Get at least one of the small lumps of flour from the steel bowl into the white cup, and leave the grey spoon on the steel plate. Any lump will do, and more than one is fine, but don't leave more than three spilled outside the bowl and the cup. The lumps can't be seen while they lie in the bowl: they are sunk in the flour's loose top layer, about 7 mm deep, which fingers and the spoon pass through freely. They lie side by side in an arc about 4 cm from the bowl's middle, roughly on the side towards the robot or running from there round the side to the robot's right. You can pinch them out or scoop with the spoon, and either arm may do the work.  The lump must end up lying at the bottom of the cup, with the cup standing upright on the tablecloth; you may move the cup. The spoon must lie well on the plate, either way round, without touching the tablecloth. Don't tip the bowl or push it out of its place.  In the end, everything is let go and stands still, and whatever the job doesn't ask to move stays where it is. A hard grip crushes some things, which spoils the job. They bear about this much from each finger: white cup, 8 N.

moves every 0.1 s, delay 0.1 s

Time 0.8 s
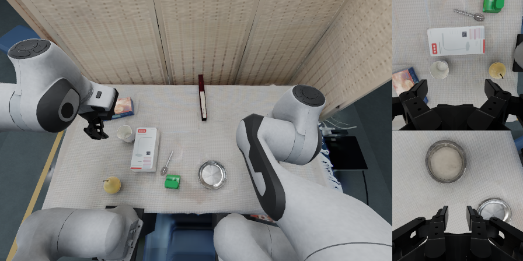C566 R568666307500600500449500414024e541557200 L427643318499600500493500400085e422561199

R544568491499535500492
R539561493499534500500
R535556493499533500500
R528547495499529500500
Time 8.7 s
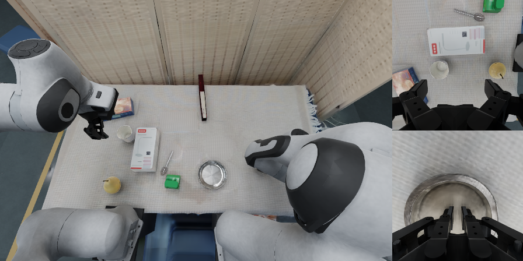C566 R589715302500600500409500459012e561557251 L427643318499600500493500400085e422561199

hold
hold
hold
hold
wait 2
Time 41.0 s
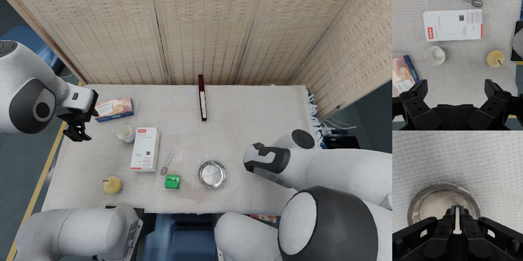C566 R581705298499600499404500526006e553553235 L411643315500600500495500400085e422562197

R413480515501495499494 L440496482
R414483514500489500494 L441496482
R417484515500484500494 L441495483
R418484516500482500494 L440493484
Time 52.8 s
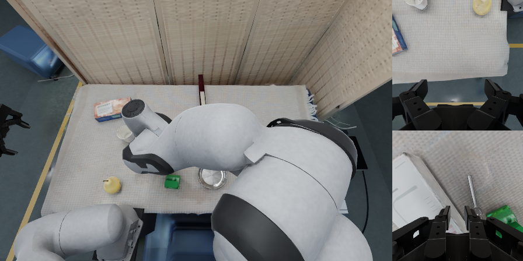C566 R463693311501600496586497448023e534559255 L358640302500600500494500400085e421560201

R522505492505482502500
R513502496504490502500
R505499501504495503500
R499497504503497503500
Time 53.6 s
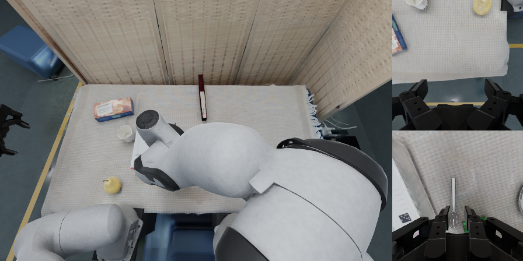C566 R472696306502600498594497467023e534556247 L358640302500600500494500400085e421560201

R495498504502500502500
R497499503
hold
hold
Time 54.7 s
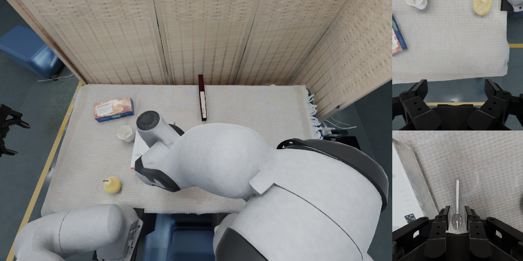C566 R471696308500600501595500468023e534556248 L358640302500600500494500400085e421560201

R500542499
R498544498497503501500
R496537497497503501500
R494532498498503501500
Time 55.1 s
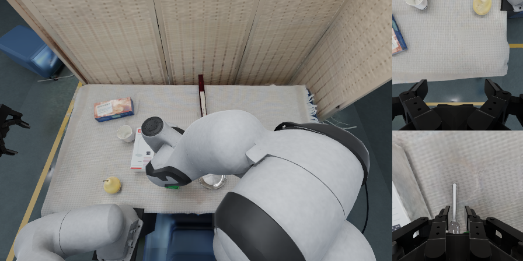C566 R473704308501600502595500468023e535559256 L358640302500600500494500400085e421560201

R494527500
R493522501
R494520502
R494518503
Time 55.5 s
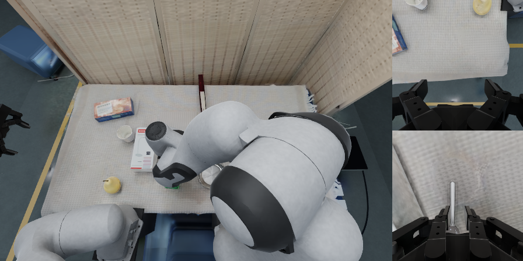C566 R473711307500600501594500467023e534562263 L358640302500600500494500400085e421560201

R494515504
R494515504
R494515504
R495513504
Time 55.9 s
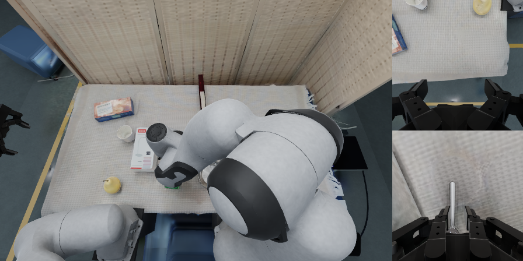C566 R473713306500600501594501467023e534563265 L358640302500600500494500400085e421560201

R495513504
R495513504
R495513504
R495513504
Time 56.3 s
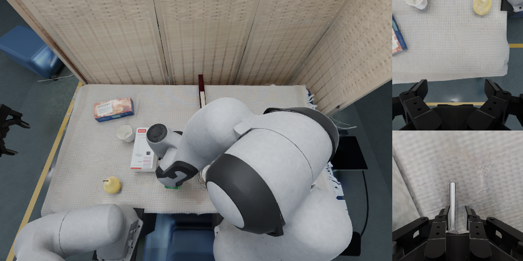C566 R473715307500600501594501467023e533564267 L358640302500600500494500400085e421560201

R495512504
R496511504
R496510504
R496509504
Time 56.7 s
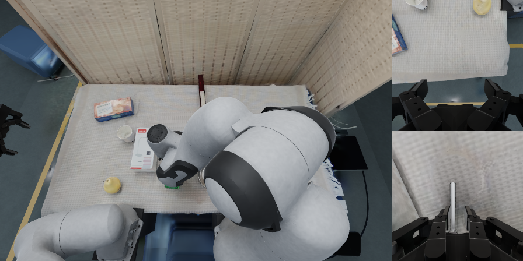C566 R473716306499600501594501467023e533565268 L358640302500600500494500400085e421560201

R496508504
R496508504
R496508503
R497506502
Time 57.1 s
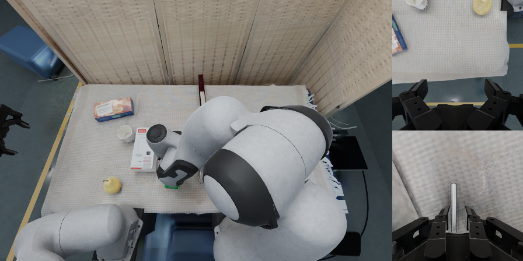C566 R472717307500600501594501466023e532565269 L358640302500600500494500400085e421560201

R498504501
hold
hold
R501499501
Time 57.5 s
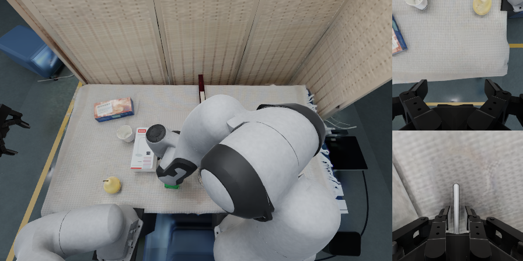C566 R471718307500600500594500466023e531567271 L358640302500600500494500400085e421560201

R501497501
R501495501
R501497501
R501498501
R501498501
R501498501
R501498501
R501498501
R501498501
R501498501
R501498501
R501498501
R501496501
R501494501
R501495501
R501496501
R501496501
R501496501
R501496501
R501496501
R501496501
R501496501
R501496501
R501496501
R501495501
R501493501
R501494501
R501494501
R501494501
R501494501
R501494500
R502495499
R504496498
R505496498
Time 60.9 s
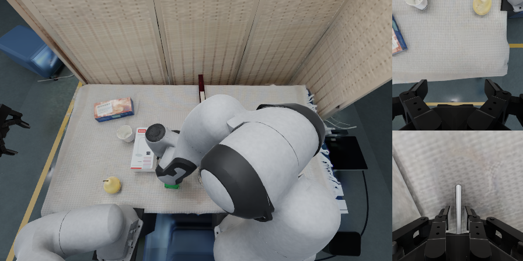C566 R470718308499600501594501465023e531567271 L358640302500600500494500400085e421560201

R505496499
R505497499
R504498498
R503500497
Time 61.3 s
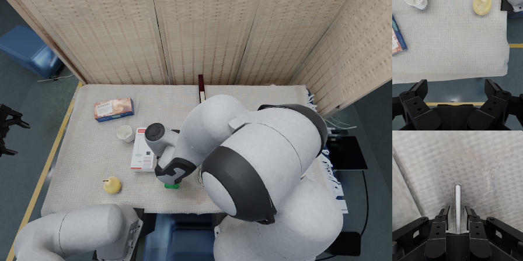C566 R471717308500600500594500465023e532566270 L358640302500600500494500400085e421560201

R502501497
R501501498
hold
hold
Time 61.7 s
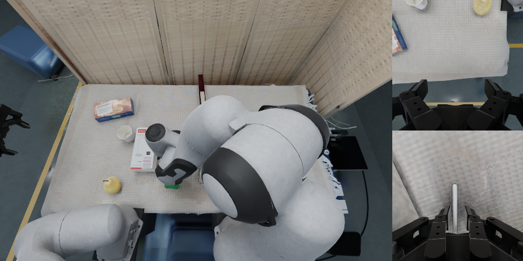C566 R472717307501600500594499466023e532566269 L358640302500600500494500400085e421560201

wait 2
R498501501
R497502501
R497503501
R497504501
R497504501
R497505501
R497505501
R497505501
R497505501
R497505501
R497505501
R497504501
R497504501
R497503502
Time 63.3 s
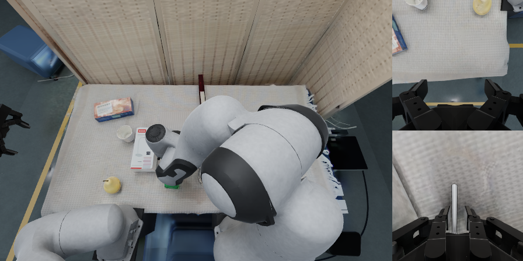C566 R472717307501600500594499466023e532566270 L358640302500600500494500400085e421560201

R497501502
R497500502
R498499502
hold
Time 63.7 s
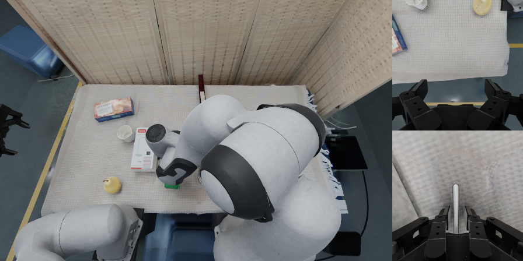C566 R471718308500600500594500466023e531566271 L358640302500600500494500400085e421560201

hold
hold
hold
R501500499499500500477
R501500499499500500477
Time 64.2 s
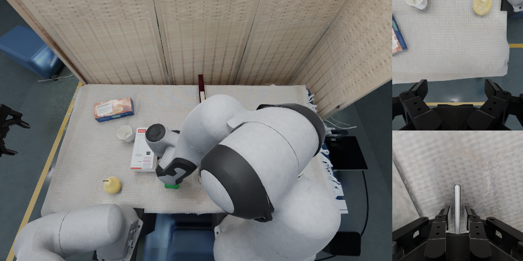C566 R471718308500600500594500466021e531567271 L358640302500600500494500400085e421560201

R501500499499500500481
R501500499499500500489
R501500499499500500492
R501500499499500500492
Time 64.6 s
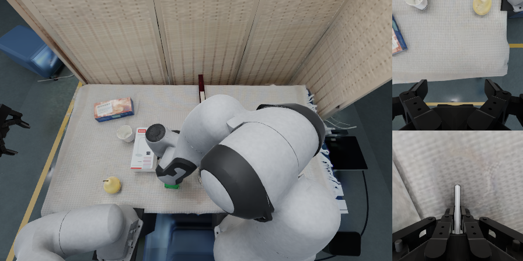C566 R471718308500600500594500466008e531567271 L358640302500600500494500400085e421560201

R501500499499500500492
hold
hold
hold
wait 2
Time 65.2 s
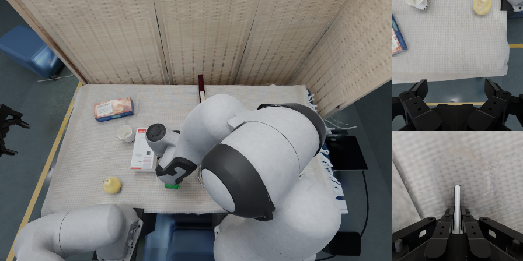C566 R471718308499600500594500465008e532567271 L358640302500600500494500400085e421560201

hold
R502492499
R503484499
R506468500
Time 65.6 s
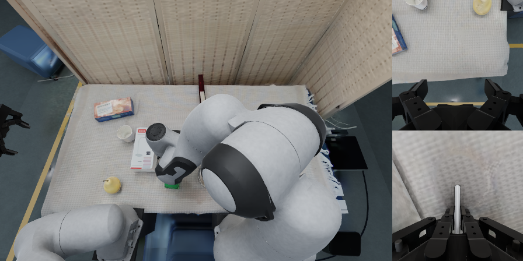C566 R471718307499600499594500465008e532566270 L358640302500600500494500400085e421560201

R509454502
R527444499504499498492
R546441495505499497492
R569457489506499496492
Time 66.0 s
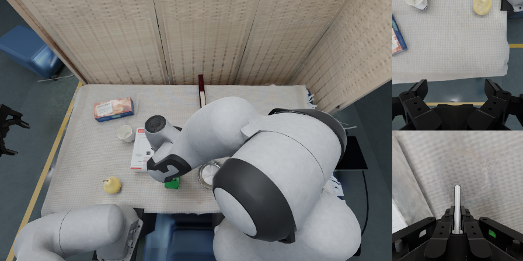C566 R470707307496600494594502465008e535562262 L358640302500600500494500400085e421560201

R586474486507499495492
R595487484507499495492
R595492483507500495492
R589493486507500496492
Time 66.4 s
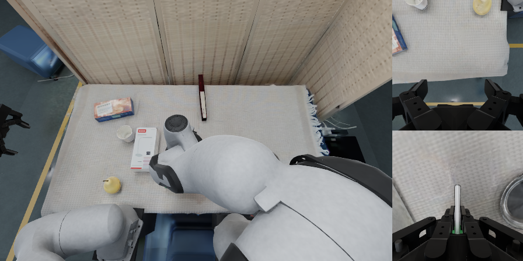C566 R491701302497600494594501466008e535554240 L358640302500600500494500400085e421560201

R581492487507500497492
R568491489506500498492
R559491490505500498492
R547491492503499498492
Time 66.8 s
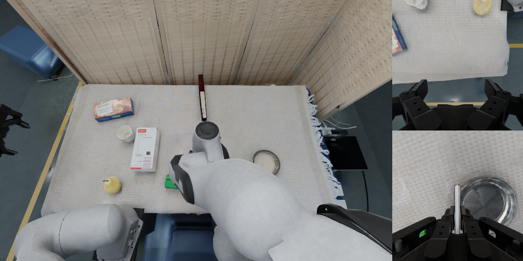C566 R514702298499600494594499465008e536553227 L358640302500600500494500400085e421560201

R538491493500499497492
R527491495
R522492498500500498492
R516492501
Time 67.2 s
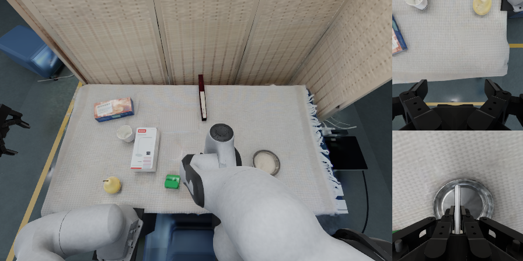C566 R524701295500600492594497466008e537553222 L358640302500600500494500400085e421560201

R513493502
R510493502502500498492
R509494502503499498492
R509494503503499498492
